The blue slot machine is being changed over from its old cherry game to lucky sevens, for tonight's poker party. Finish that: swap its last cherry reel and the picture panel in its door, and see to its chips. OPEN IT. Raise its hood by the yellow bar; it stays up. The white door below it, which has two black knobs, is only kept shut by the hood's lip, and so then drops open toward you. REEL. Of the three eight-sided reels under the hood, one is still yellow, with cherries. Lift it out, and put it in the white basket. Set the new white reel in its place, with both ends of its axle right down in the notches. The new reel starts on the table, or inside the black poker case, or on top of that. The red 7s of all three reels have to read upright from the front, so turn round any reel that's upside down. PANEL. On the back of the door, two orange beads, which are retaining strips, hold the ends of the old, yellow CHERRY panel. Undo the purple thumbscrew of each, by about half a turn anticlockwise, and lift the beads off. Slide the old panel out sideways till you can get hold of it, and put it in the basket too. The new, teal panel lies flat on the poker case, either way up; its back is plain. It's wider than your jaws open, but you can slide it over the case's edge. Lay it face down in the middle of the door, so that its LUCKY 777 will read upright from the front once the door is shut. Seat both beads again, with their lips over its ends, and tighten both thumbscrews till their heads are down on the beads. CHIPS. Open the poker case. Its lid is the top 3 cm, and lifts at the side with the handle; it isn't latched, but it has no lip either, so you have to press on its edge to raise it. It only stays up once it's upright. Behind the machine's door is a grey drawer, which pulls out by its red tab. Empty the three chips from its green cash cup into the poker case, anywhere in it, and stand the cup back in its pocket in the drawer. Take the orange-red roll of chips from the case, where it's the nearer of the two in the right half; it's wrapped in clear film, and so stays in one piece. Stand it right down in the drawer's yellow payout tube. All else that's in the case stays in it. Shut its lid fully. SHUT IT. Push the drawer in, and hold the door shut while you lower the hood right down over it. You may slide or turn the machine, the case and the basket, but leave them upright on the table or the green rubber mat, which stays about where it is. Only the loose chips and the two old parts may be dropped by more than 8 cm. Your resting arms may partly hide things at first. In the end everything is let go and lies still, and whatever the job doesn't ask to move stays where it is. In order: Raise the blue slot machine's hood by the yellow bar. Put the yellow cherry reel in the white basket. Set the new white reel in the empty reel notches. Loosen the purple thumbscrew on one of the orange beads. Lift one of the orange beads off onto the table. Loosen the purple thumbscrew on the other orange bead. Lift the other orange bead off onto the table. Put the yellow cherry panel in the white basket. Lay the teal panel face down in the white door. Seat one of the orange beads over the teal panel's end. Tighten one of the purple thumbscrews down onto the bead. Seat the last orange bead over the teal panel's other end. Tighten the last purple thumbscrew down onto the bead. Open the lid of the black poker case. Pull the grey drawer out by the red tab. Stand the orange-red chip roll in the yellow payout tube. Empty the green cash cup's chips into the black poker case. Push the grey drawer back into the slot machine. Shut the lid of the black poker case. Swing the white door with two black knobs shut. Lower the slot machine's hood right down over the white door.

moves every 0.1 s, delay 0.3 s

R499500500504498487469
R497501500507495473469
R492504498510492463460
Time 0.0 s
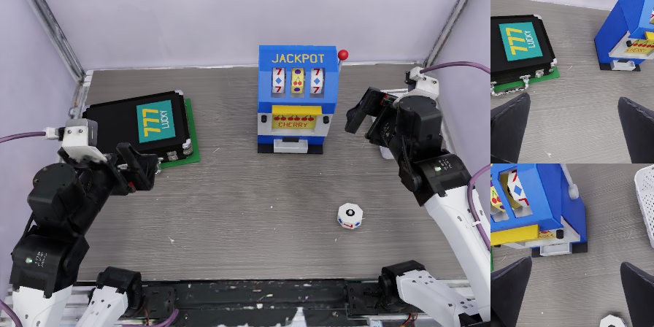C561 R563670375495540591594532491089 L443659345521525595595472486089

R487500498513490459460
R487497498515490458460
R486494498516491458466
R485493499517491459482
R484493499517492460494
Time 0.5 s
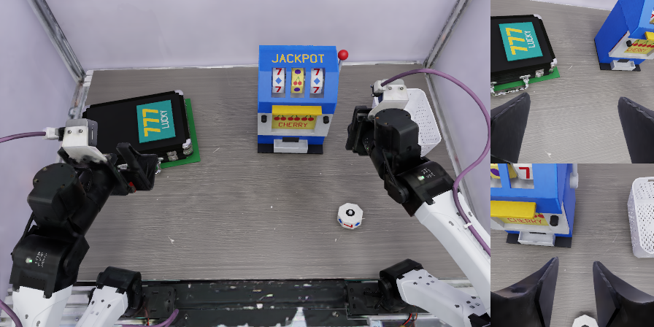C561 R557676372495539592600501505026 L442659345521525595595472486089

R483493503518492460500
R481494507518492460500
R480495513518493460500
R480493517518493460500
R480492520518494461500
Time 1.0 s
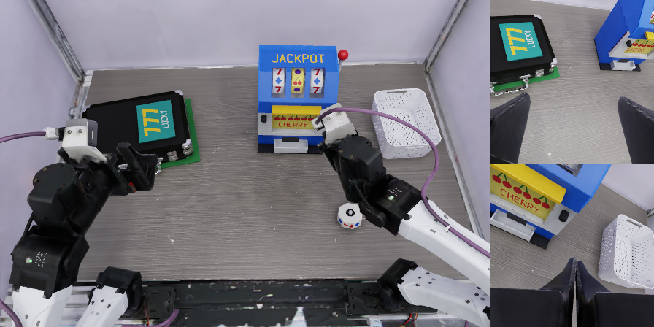C561 R546681369491528596585452522000 L442659345521525595595472486089

R479491521519494461500
R479493521519494461500
R478494520518494461500
R479495518517495465500
R479496516515495469500
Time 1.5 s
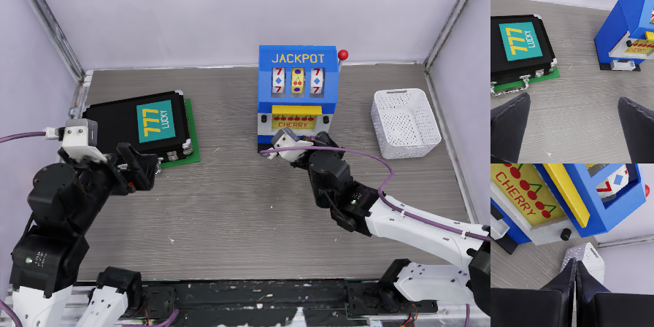C561 R537688375489519598546414522000 L442659345521525595595472486089

R484498511511497478500
R489500508508498485500
R493496504506499493500
R496492501505500497500
R498491500504500500500
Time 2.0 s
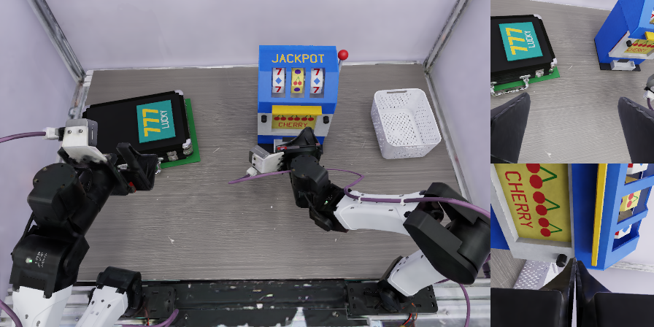C561 R531695382488514598503401514000 L442659345521525595595472486089

R498492499504500501500
R498493499503500502500
R498494499503500502500
R499496499
R499498499
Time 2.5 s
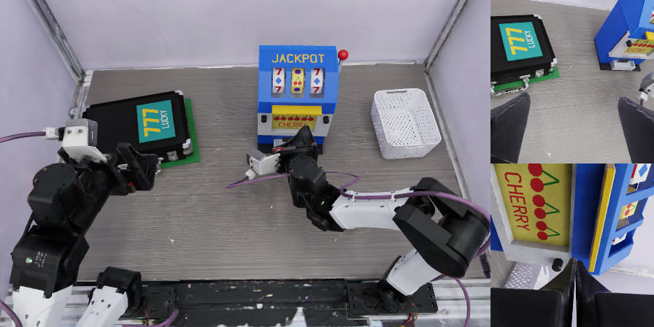C561 R530695383487512598497401511000 L442659345521525595595472486089

hold
hold
hold
hold
hold
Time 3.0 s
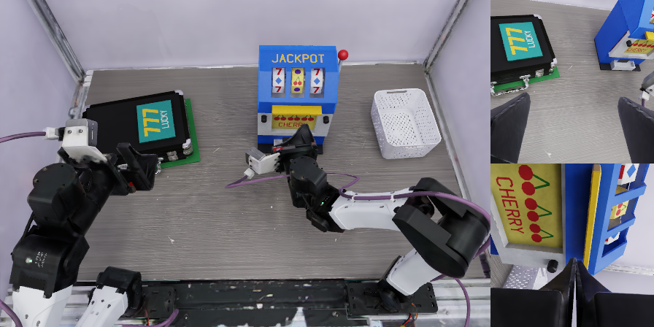C561 R529693383487509599499400509000 L442659345521525595595472486089

hold
R499500508
R498500516
R498499523
R496492528
R497488528502499503500
R496489525501499502500
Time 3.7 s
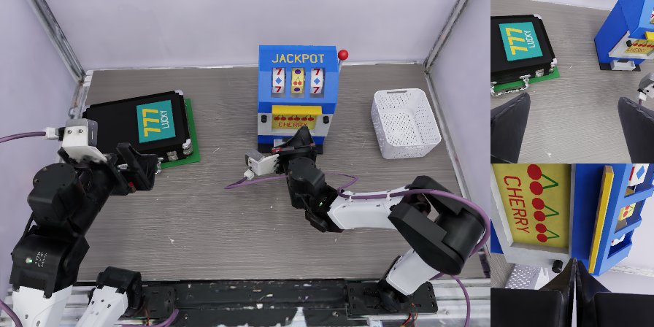C561 R529696383487511599496401511000 L442659345521525595595472486089

R497483515500499500500
R497475509499499499500
R498463500
R499451493
R498441491
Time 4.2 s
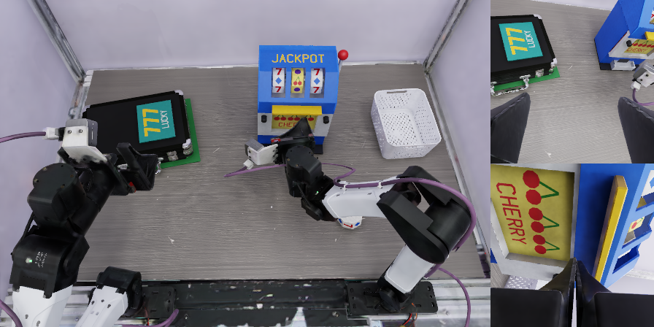C561 R529696390489512599496401512000 L442659345521525595595472486089

R498438492
R497428497503500503500
R497420500505499506500
R499415506507499508500
R502415509507499508500
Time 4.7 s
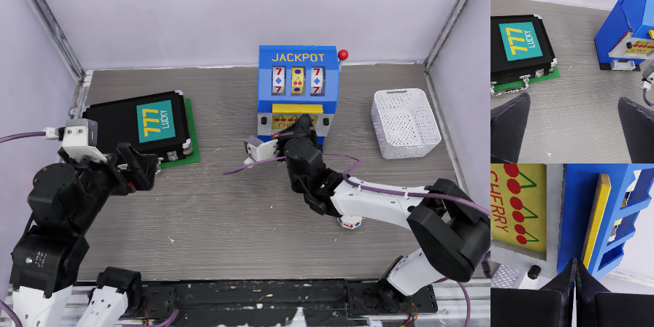C561 R529688387489519598489402518000 L442659345521525595595472486089

R503420513507499507500
R502423516507498507500
R505430519507499507500
R506436521506499506500
R505446523505499505500
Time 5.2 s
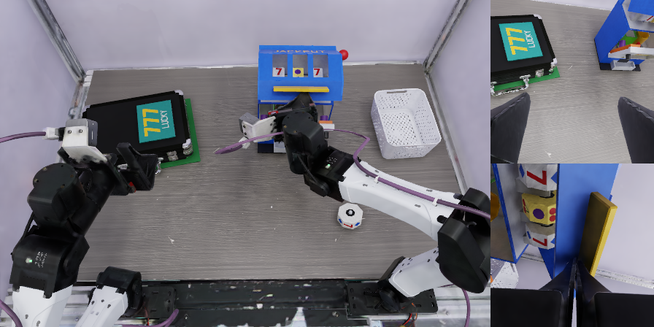C561 R527668389488518598491402517000 L442659345521525595595472486089

R504454525504499503500
R504459527504498503500
R505461528503498502500
R506465529503498502500
R505468530502498501500
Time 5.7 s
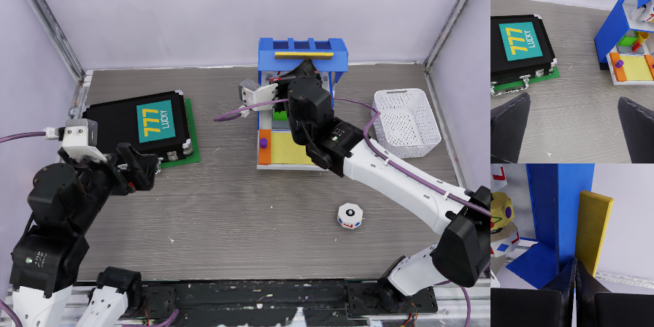C561 R527652397488513598496401513000 L442659345521525595595472486089

R506471531
R506474532502499501500
R507477530
R508480527502500501500
R507485518
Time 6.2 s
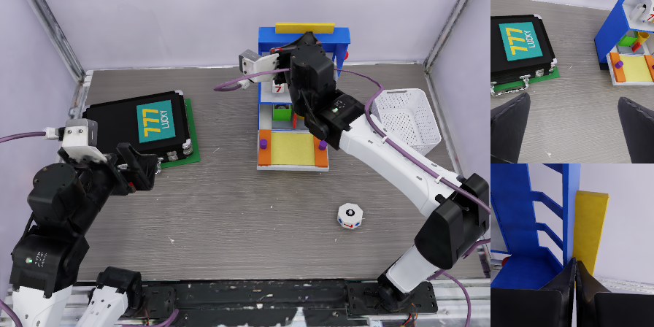C561 R527643407488511599498401511000 L442659345521525595595472486089

R507489511
R507493506
R507493505
R506493505
R506493505
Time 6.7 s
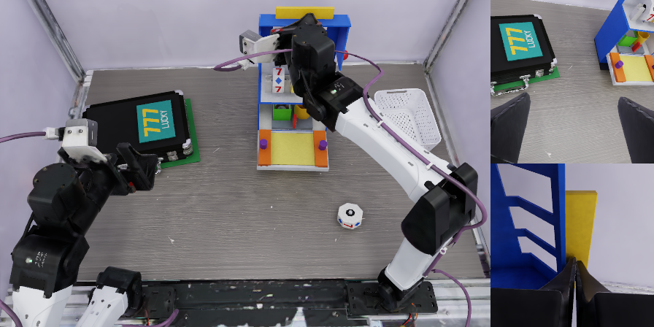C561 R527638414488509599499400509000 L442659345521525595595472486089

R506494505
R505495503
R503497501
hold
hold
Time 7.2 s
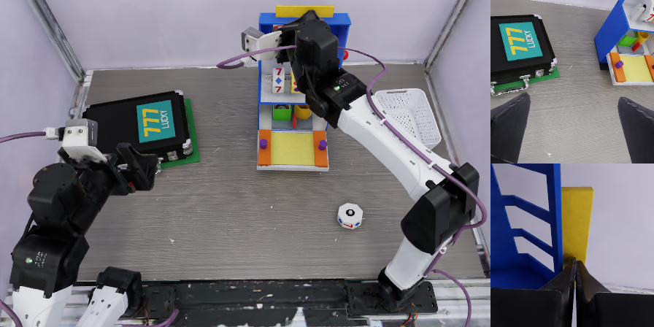C561 R528637415487509599499400509000 L442659345521525595595472486089

hold
R500499487499502500514
R501498475499503500508
R500495458499503500512
R501494444
R498490441500500501509
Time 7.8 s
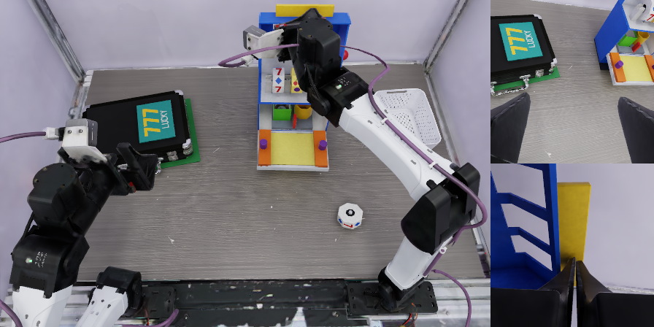C561 R529637415487509599499400509005 L442659345521525595595472486089

R499488445500500502505
R501491459500501503506
R499499469499500502500
R498507480
R499510487
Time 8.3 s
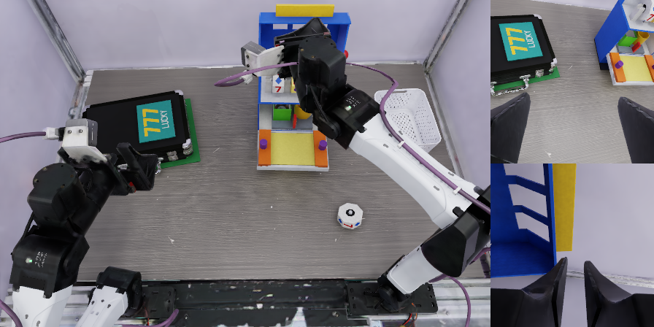C561 R528633401487509599497400508017 L442659345521525595595472486089

R500507490
R500505490
R500504490
R500504490
R500502491
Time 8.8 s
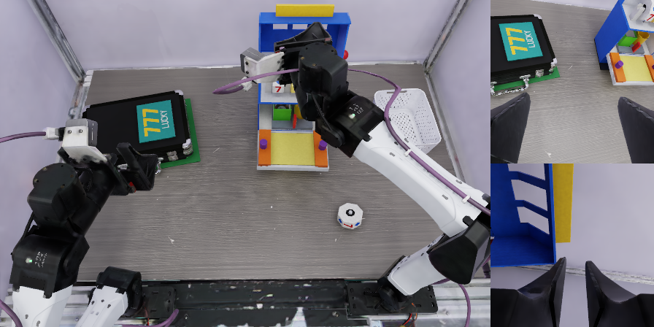C561 R528631396487509599497400508019 L442659345521525595595472486089

R500500494
R501499497
hold
hold
hold
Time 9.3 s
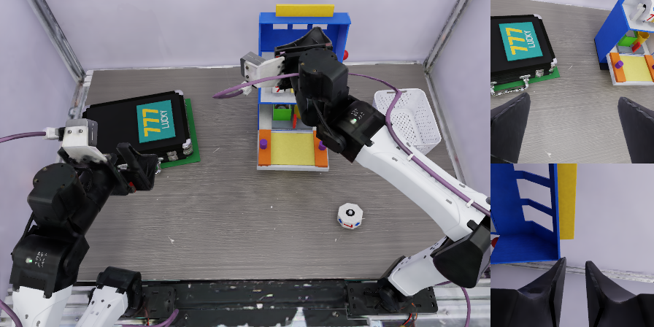C561 R528632393487509599499400509019 L442659345521525595595472486089

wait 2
R500508496499503513505
R501516492497506526505
R499525487496508537510
R499525484496510544507
R499524485497510546511
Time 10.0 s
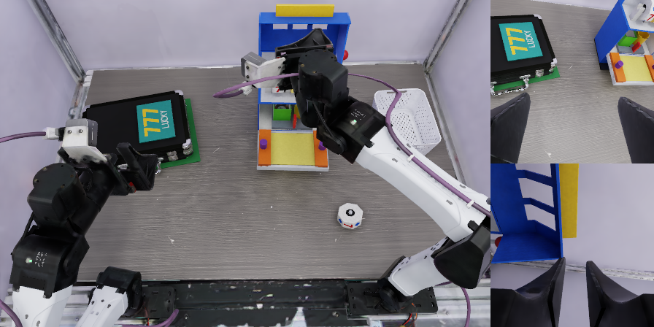C561 R528634392488510599503401511022 L442659345521525595595472486089

R499523488498510547506
R500524496498510547505
R500524502499510547500
R499524509499510547500
R499525513499510547500
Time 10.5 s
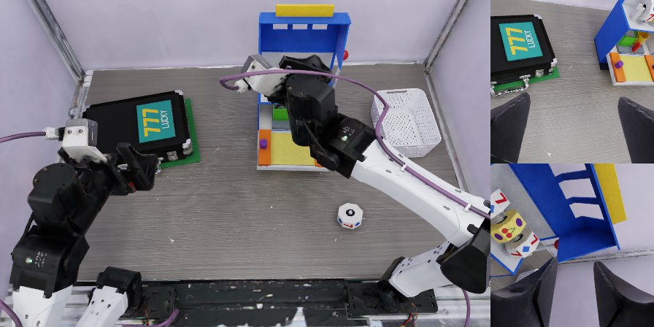C561 R526646387493514599547413516036 L442659345521525595595472486089

R499525517500511547500
R500528521500511546500
R499532523499511544500
R498535524499511542500
R498533522499510537500
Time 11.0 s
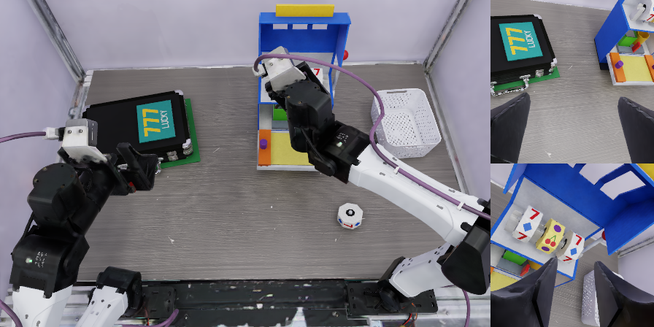C561 R525655388497515599585449511037 L442659345521525595595472486089

R499530520499508533500
R500524517499506524500
R501519514499504516500
R500512511500502509500
R500509509500501504500
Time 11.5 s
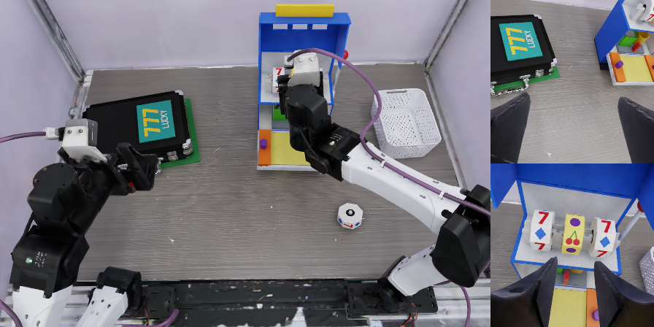C561 R526667394503517598599489499037 L442659345521525595595472486089

R500507508
R501506508
R501507508
R501508507
R501507506
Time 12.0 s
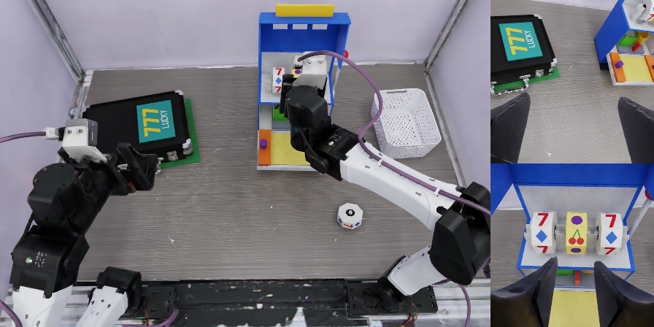C561 R526669395504518598600500496037 L442659345521525595595472486089

R500504504
hold
hold
hold
hold
